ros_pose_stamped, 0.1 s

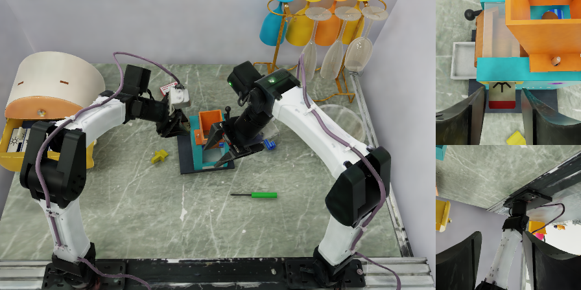R 237 -22 228, -12 43 -90, -86 -49 -12, 44. L 392 59 125, 11 -87 -49, -99 -12 -2, 38. Camera -180 3 960, 52 -4 -85, -2 -100 3
right_pose: {position: {x: 0.2371, y: -0.0223, z: 0.2283}, orientation: {x: -0.849, y: 0.477, z: 0.160, w: 0.162}}
right_gripper: {position: 0.0445}
left_pose: {position: {x: 0.3917, y: 0.0591, z: 0.1250}, orientation: {x: 0.641, y: -0.577, z: 0.384, w: 0.330}}
left_gripper: {position: 0.0381}

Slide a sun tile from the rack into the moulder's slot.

right_pose: {position: {x: 0.2369, y: -0.0222, z: 0.2284}, orientation: {x: -0.849, y: 0.477, z: 0.160, w: 0.162}}
right_gripper: {position: 0.0446}
left_pose: {position: {x: 0.3936, y: 0.0618, z: 0.1239}, orientation: {x: 0.644, y: -0.573, z: 0.384, w: 0.331}}
left_gripper: {position: 0.0380}
